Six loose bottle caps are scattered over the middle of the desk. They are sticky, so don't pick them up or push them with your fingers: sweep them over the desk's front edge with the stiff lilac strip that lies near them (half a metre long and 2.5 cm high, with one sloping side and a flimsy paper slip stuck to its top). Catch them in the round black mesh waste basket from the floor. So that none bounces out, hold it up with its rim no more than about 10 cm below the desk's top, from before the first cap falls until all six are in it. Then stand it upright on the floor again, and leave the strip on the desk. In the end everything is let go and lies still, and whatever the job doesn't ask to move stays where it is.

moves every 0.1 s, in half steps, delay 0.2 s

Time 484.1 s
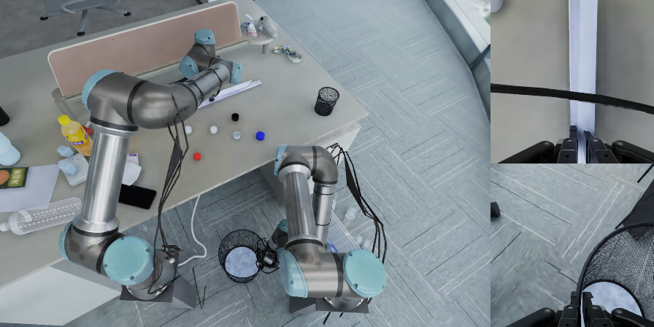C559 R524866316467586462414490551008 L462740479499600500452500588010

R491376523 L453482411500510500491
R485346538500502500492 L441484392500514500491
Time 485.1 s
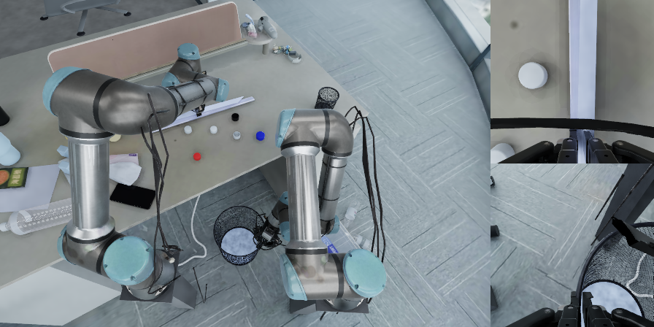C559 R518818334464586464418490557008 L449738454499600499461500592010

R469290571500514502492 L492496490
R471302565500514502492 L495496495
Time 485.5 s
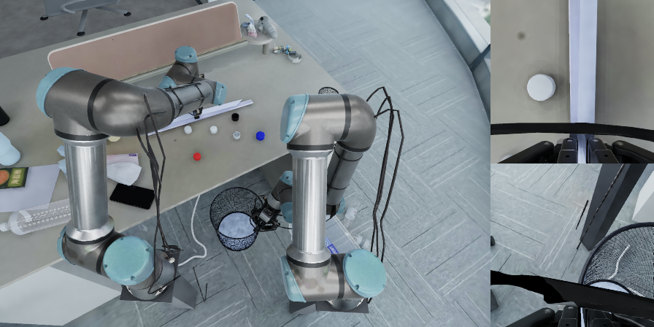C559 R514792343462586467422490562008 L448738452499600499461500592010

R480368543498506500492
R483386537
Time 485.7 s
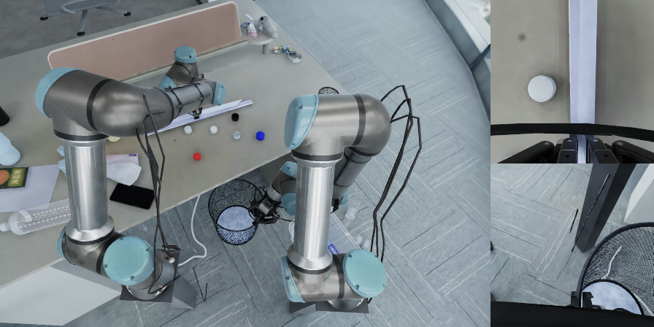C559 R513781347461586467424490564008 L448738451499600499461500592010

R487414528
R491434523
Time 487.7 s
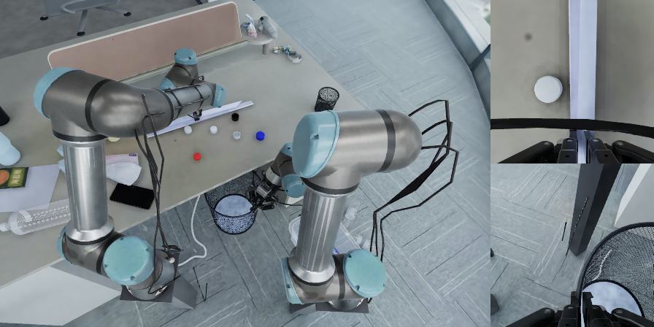C559 R510765352460586467425490565008 L450739446500600499460501592010

R499500494 L551496383500482500491
R498500491502500500492 L554496379500478500491
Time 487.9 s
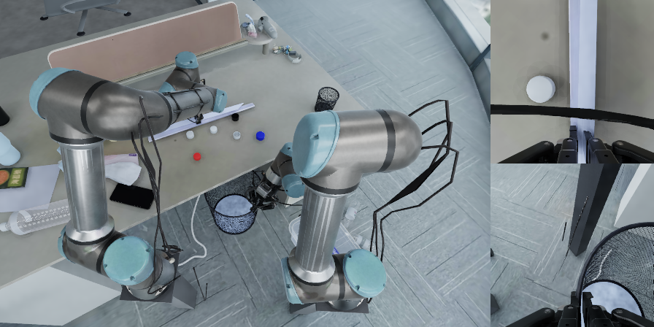C559 R510765352460586467425490565008 L452739442500600500458500591010

R498498491 L559496378500476500491
R498498491 L563496379500476500491
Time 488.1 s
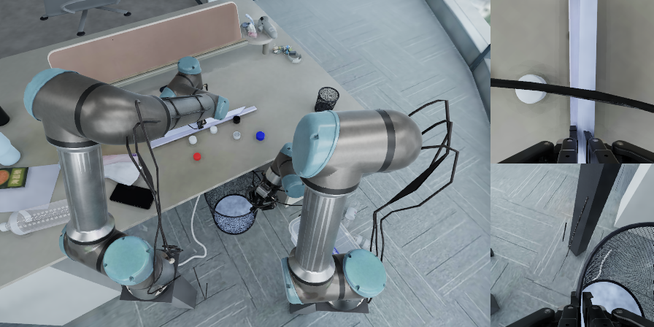C559 R510765351460586467425490565008 L456739433500600499453501588010

R497498493 L566496380502474500491
R497498493 L568496382502474498491
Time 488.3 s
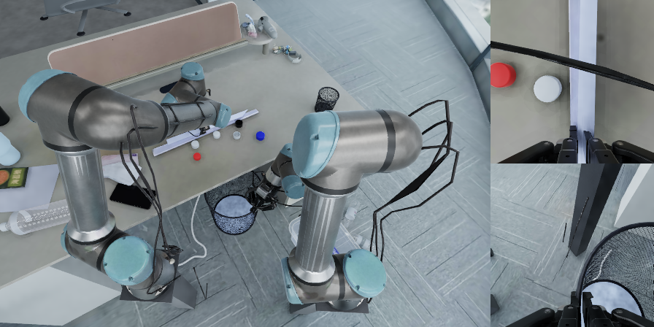C559 R510765351460586468425490565008 L459739425500600499449501586010

R497498493 L572496383502474498491
R497498493 L573496385502474498491
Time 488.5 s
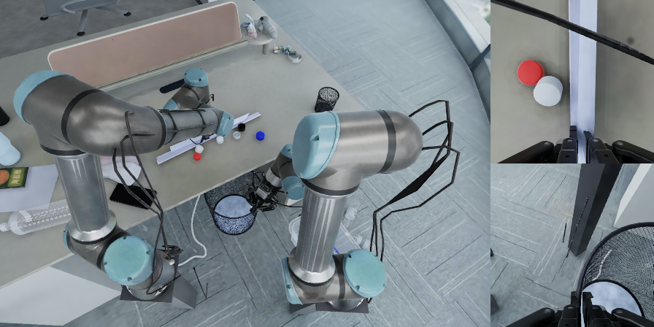C559 R510765351460586468425489565008 L463739420500600499445501584010

R497498495 L577498388500476500491
R498498498 L581498389500478500491
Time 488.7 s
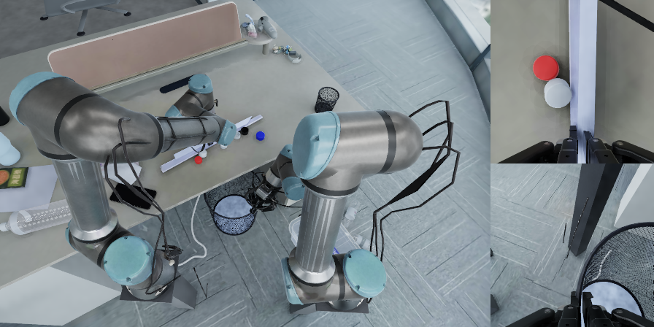C559 R510765350460586468425489565008 L467738413500600500441500581010

L581498395500482500491
L580498399500484500491
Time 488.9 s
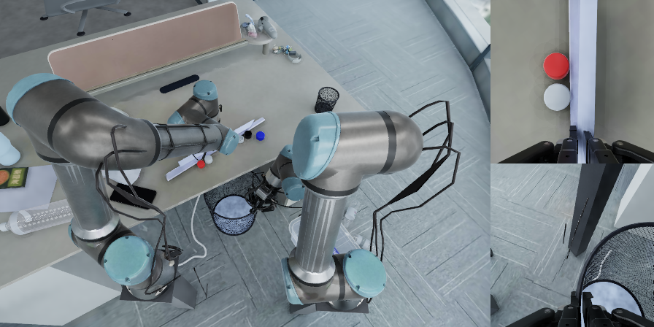C559 R510765350460586468425489565008 L473738404500600500436500577010

L574498410500488500491
L567498421500492500491
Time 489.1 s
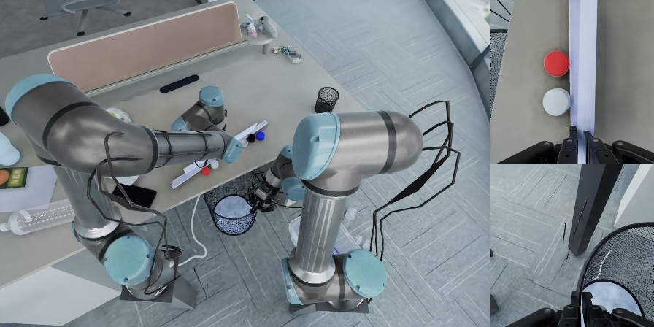C559 R510765350460586468425489565008 L478738398500600500433500575010

L559496431
L555496441
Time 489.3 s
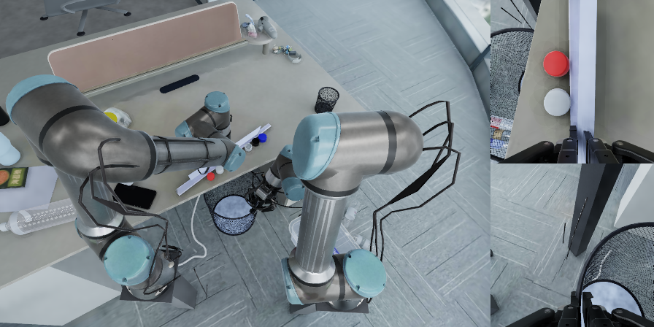C559 R510765350460586468425489565008 L481739394500600499432500573009

R527500514 L547496449
R553500529 L540498458
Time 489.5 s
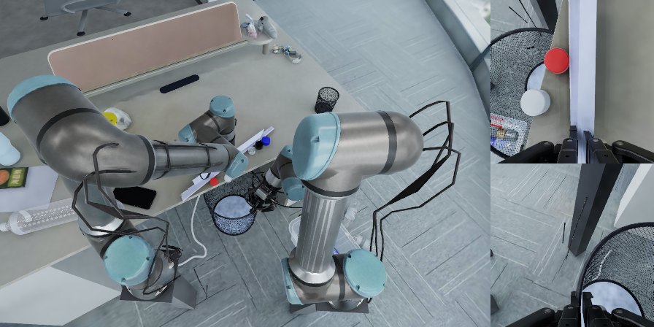C559 R510765350460586468425489565008 L485738390500600499431500573009

R582500545 L533498464
R602500558 L529498470
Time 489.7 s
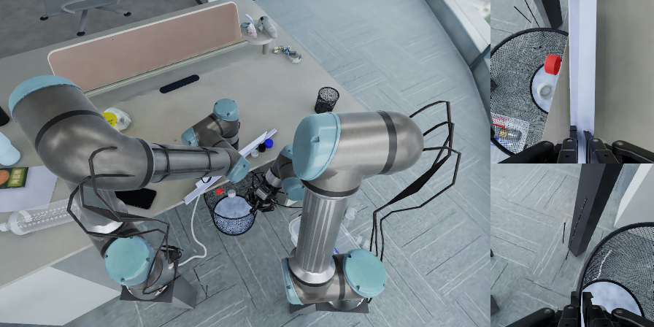C559 R511765350460586468425489565008 L487738387500600499431500573009

R612500565 L527498471
R618500566 L525498473
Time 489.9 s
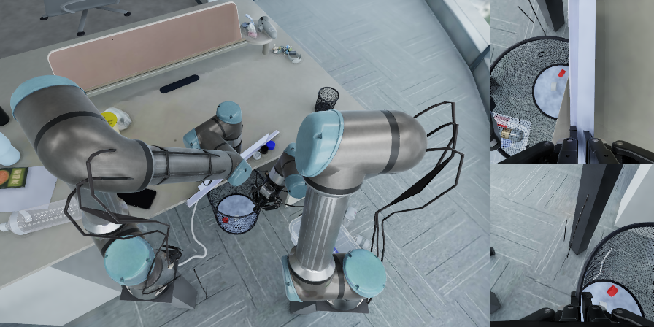C559 R518765354460586468425489565008 L490738385500600499431500573009

R622500569 L524498475
R622500567 L524498475
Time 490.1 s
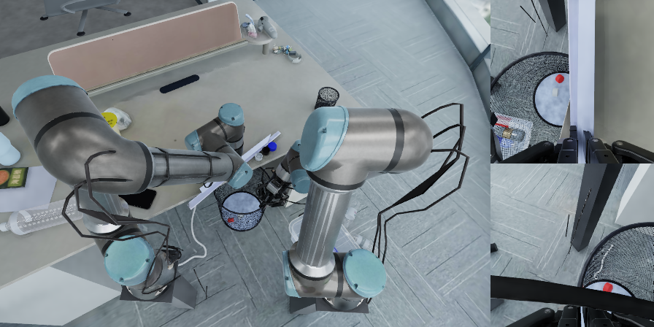C559 R525765358460586468425489565008 L491738383500600499431500573009

R624502567 L524498475
R624502567 L524496475
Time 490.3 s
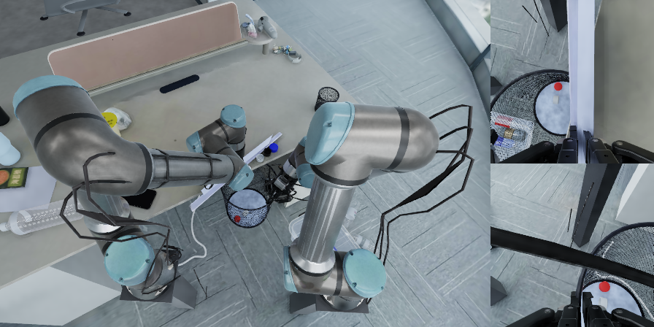C559 R530765361460586468425489565008 L492738382500600499431500573009

R624502567 L524496475
R624502567 L524496475
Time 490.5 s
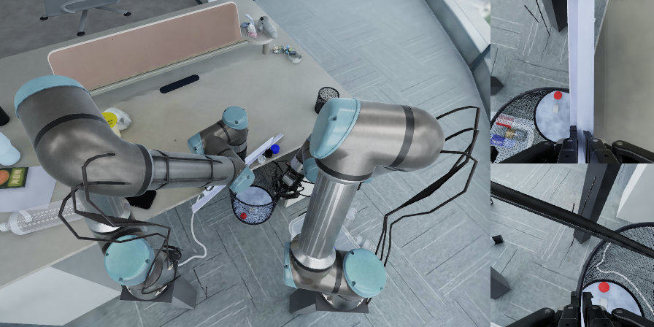C559 R537765365460586468425489565008 L494739380500600499431500573009

R597502553 L529498470
R571502539 L533498464
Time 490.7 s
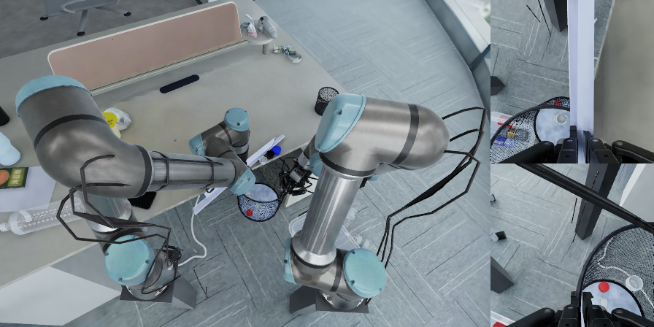C559 R546765370460586468425489565008 L496738379500600499431500573009

R544502522 L532498466
R526500512 L529498470
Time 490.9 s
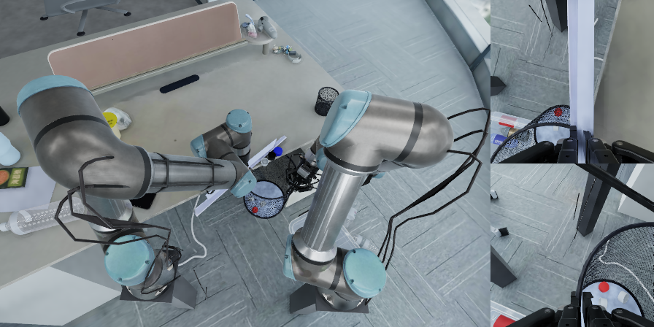C559 R550765373460586468425489565008 L497738377500600499431500573009

R515500507 L521498478
R507500504 L513498487
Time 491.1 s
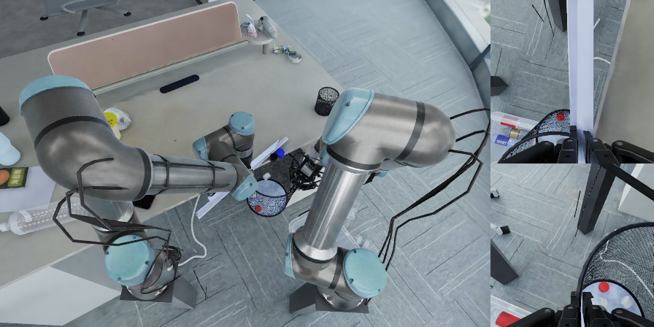C559 R552765374460586468425489565008 L499738375500600499431500573009

R505502503 L508498492
R503502503 L503498497
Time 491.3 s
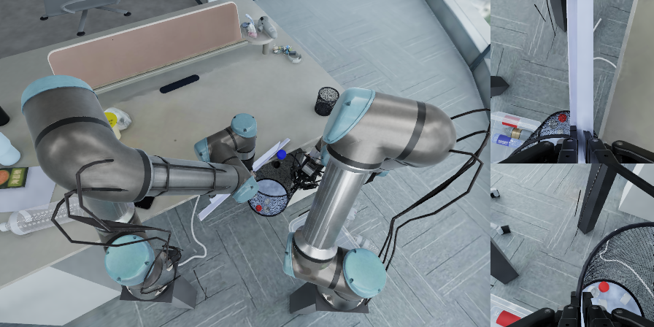C559 R553765374460586468425489565008 L500738374500600499431500573009

hold
hold
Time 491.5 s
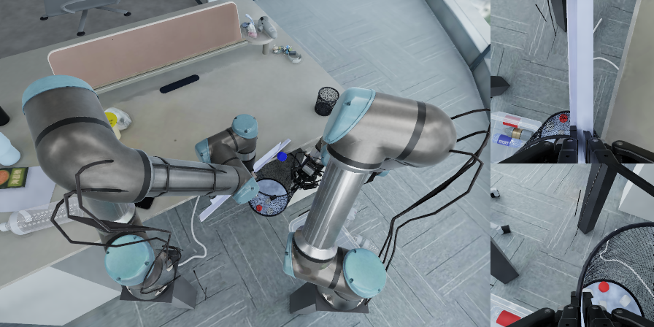C559 R553765374460586468425489565008 L501738373500600500431500573009

hold
hold
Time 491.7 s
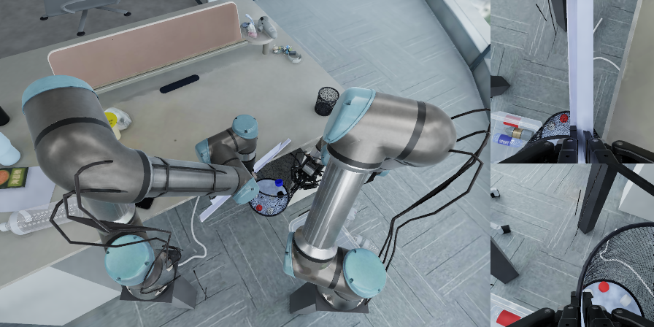C559 R553765374460586468425489565008 L501738373500600500431500573009

hold
hold
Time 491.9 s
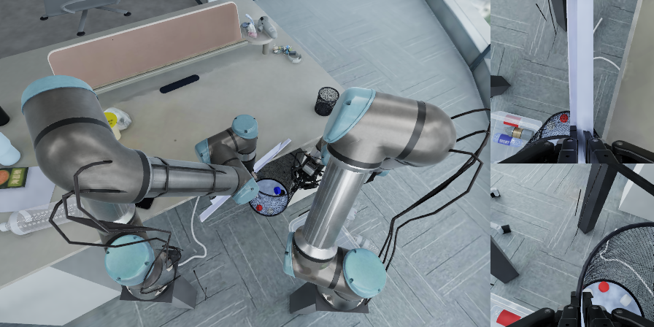C559 R554765374460586468425489565008 L501738373500600500431500573009

hold
hold
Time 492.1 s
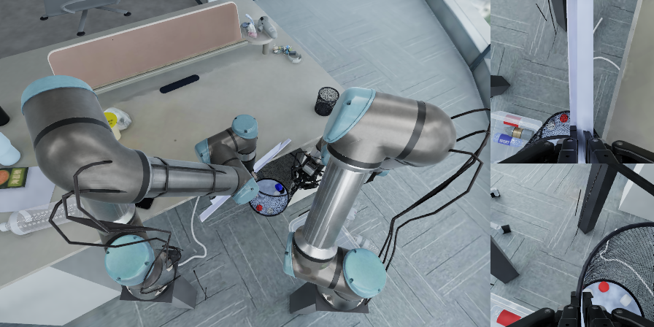C559 R554765374460586468425489565008 L501738373500600500431500573009

hold
hold
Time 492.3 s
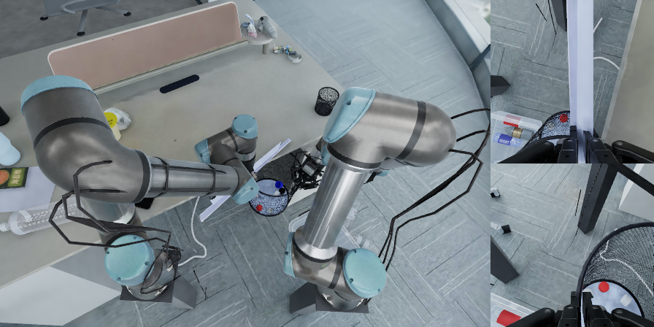C559 R554765374460586468425489565008 L501738373500600500431500573009

hold
hold
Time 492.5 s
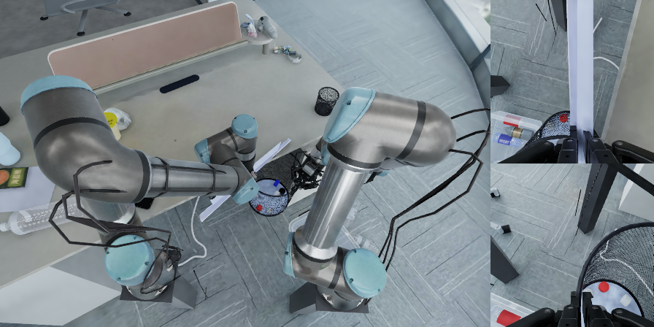C559 R554765374460586468425489565008 L500738373500600500431500573009

hold
hold
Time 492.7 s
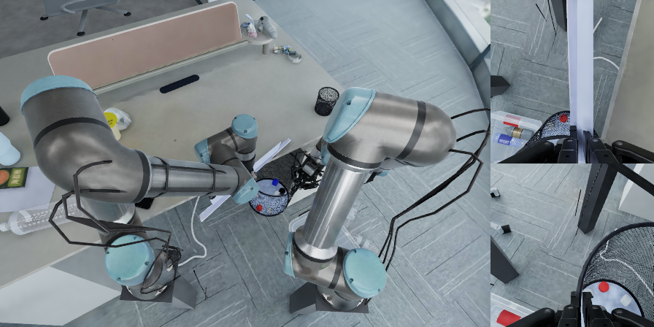C559 R554765374460586468425489565008 L500738373500600500431500573009

hold
hold
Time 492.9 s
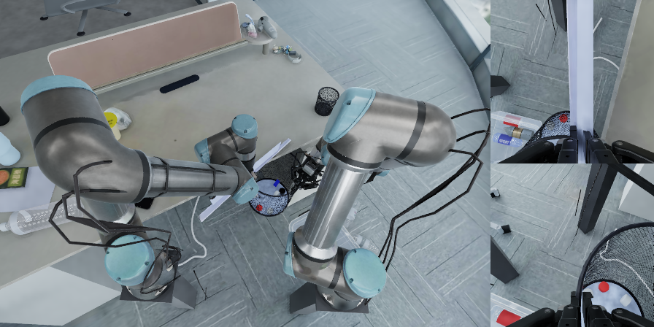C559 R554765374460586468425489565008 L500738373500600500431500573009

hold
hold
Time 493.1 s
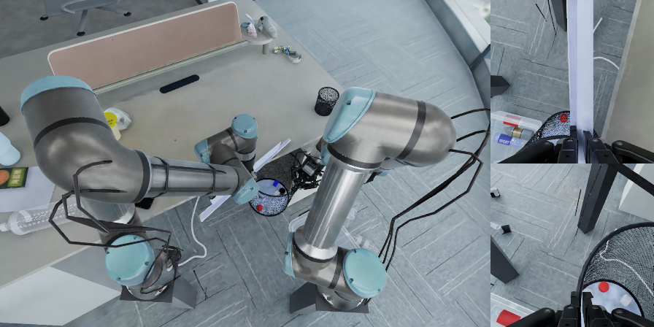C559 R554765374460586468425489565008 L500738373500600500431500573009

hold
hold
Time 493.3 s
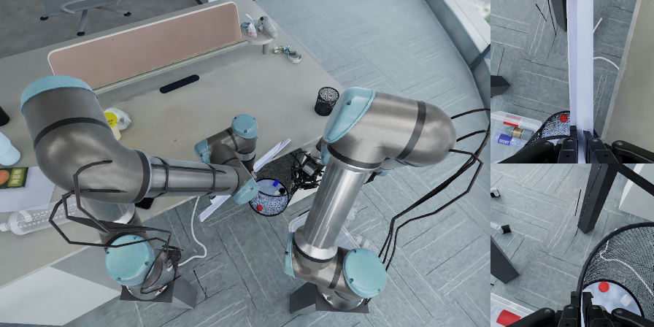C559 R554765374460586468425489565008 L500738373500600500431500573009

hold
hold
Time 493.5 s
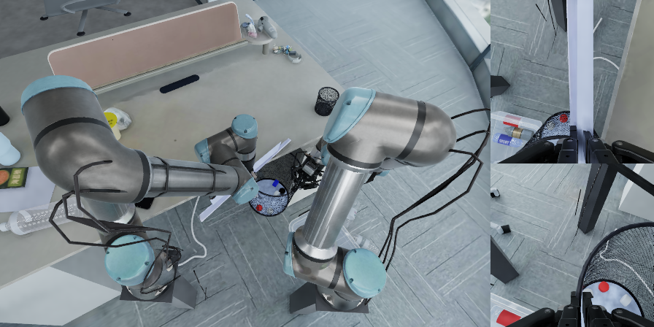C559 R554765374460586468425489565008 L501738373500600500431500573009

hold
hold
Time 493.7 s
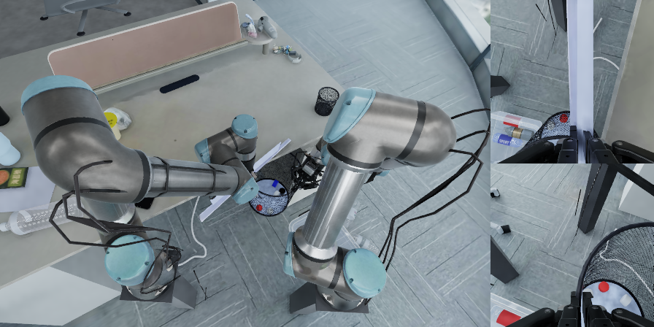C559 R554765374460586468425489565008 L501738373500600500431500573009

hold
hold
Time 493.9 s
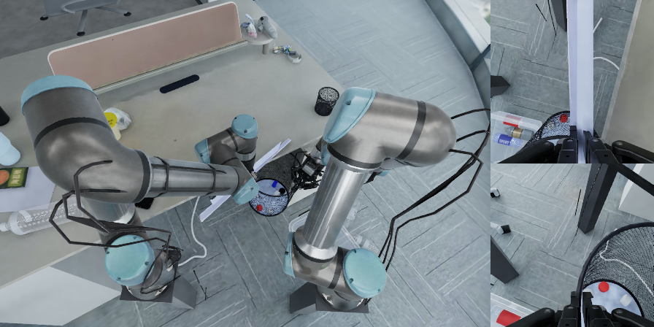C559 R554765374460586468425489565008 L501738373500600500431500573009

hold
R494512492 L491494512
R485524486 L482490525500502500492
R468550470 L462484551500508498491
R454572457 L446480576502512498492
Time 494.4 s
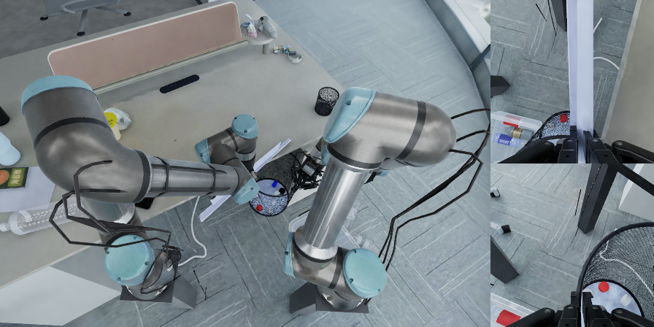C559 R553765374460586468425489565008 L500738374500600500431500573009

R434604440 L426482600502518498492
R418628426 L414486618502522500492
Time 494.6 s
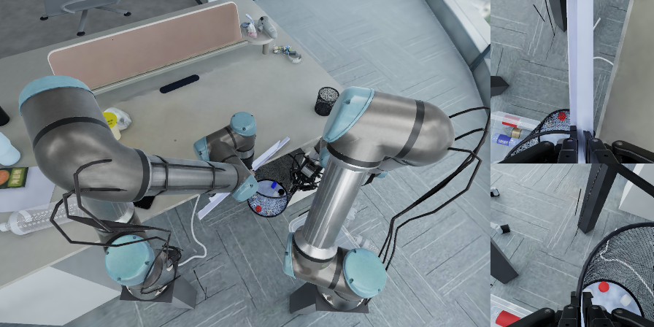C559 R550770372460586468425489565008 L497737378500600500433500574009

R407650413 L411496621500524500492
R399664405 L412504617500524500492
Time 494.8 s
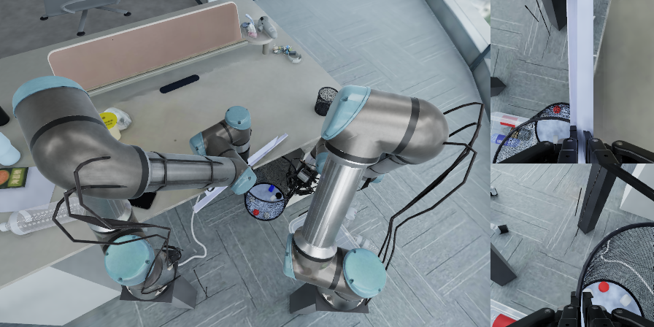C559 R547775369460586468425489565008 L493736383501600500435500576009

R394672400 L421512603500520500492
R393678395 L433516587500514500492
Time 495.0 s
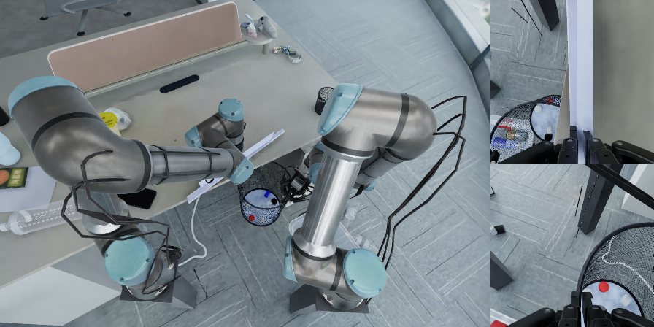C559 R540787362460586468425489565008 L487736393500600500440500580009

R395682394 L448516568500508500492
R397684392 L461516553
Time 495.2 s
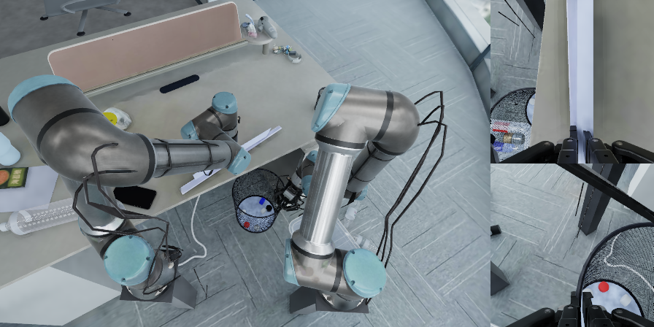C559 R535795358460586468425489565008 L483736397500600500443500582009

R406688392 L476512533
R410690393 L485508521
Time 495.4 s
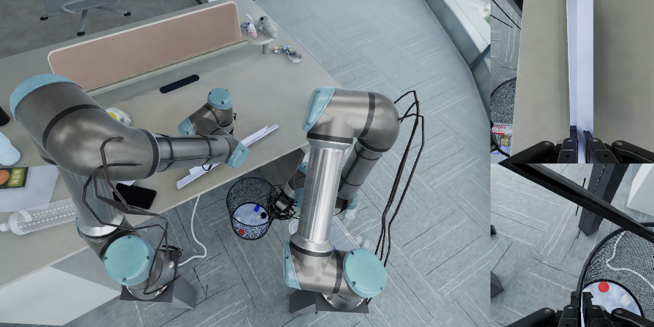C559 R528806352460586468425489565008 L480737401500600500444500583009

R419692395 L491504510
R427694397 L497502505
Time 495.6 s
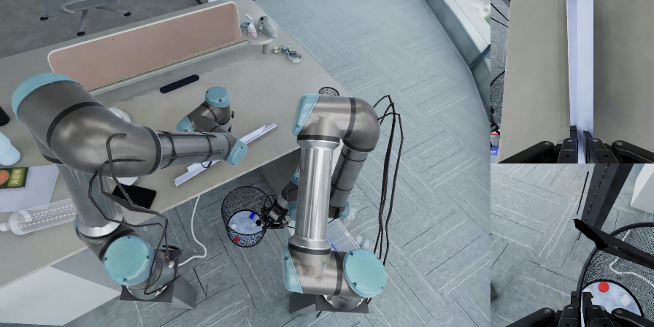C559 R523817346460586468425489565008 L479738403500600500444500583009

R439686408 L497500503
R450680421
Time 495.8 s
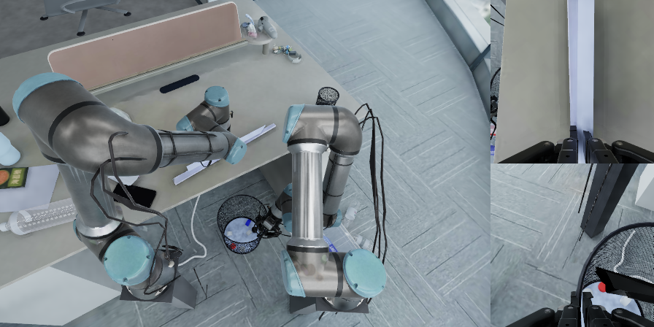C559 R518829340460586468425489565008 L479738403500600500444500583009

R463664438
R474650453
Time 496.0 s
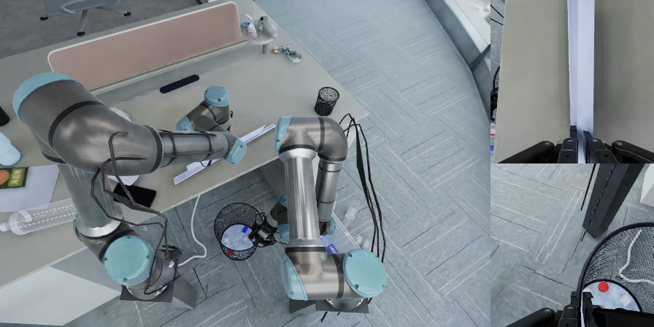C559 R514840335460586468425489565008 L479738403500600500444500583009

R482628469
R490612479
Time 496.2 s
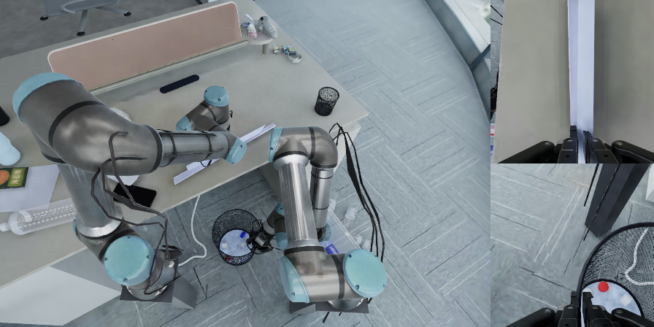C559 R512850331460586468425489565008 L478738403500600500444500583009

R494586488
R497566493
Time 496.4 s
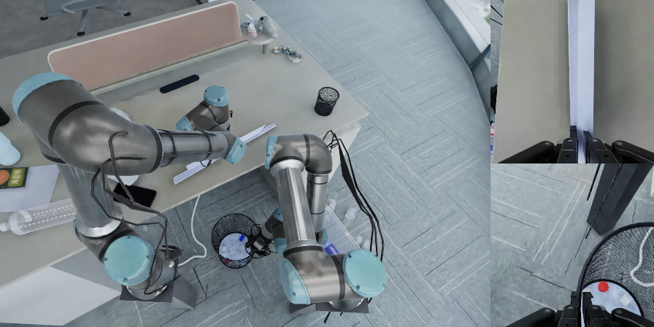C559 R511858329460586468425489565008 L478738403500600500444500583009

R499544496
R498526498
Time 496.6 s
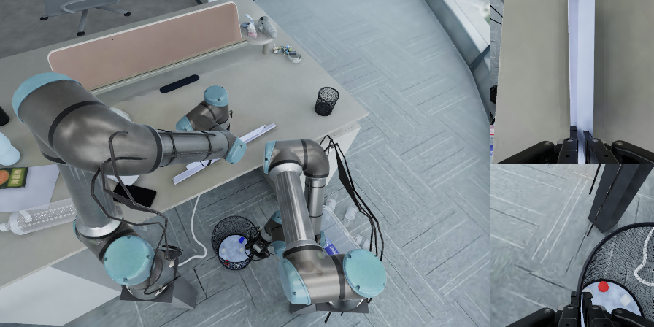C559 R511863329460586468425489565008 L478738403500600500444500583009

R498514498
R498508498
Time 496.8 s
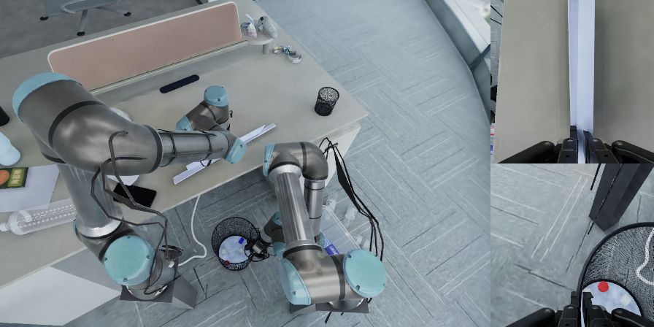C559 R511865329460586468425489565008 L478738403500600500444500583009

R501504496
R501504496
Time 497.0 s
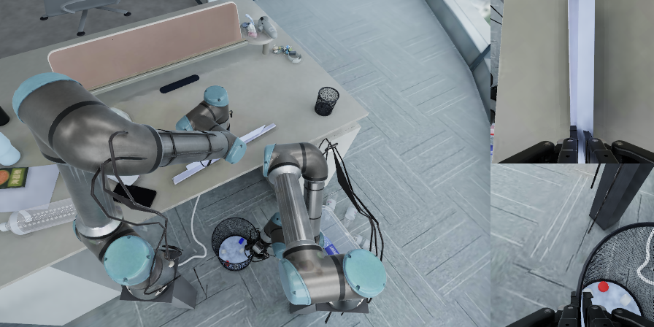C559 R511865329460586468425489565008 L478738403500600500444500583009

hold
hold
